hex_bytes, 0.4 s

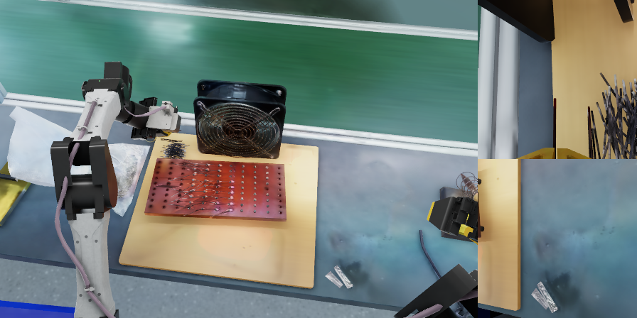R 390 742 346, -39 76 52, 85 52 -12, 94. L -178 909 691, 63 75 21, -14 38 -92, 0. Camera 968, 0 84 55, 100 0 0

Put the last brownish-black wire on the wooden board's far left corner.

8008008008008008000007CE82484B7DB7FA7E9FFF
